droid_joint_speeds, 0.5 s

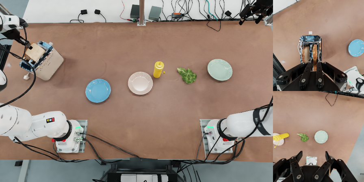R joints 0 3 -4 -90 -1 83 -9, 526 -568 442, -16 -1 -99, 8 -100 -1, 88. L joints 16 2 9 -114 -1 115 53, 512 751 291, 0 -2 -100, -48 -88 1, 14. Camera -59 32 1042, 32 1 -95, -1 -100 -2

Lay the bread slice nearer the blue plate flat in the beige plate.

[0.00, 0.00, 0.00, 0.00, 0.00, 0.00, 0.00, 0.00, -0.10, -0.12, -0.12, 0.09, -0.15, -0.43, -0.14, 1.00]
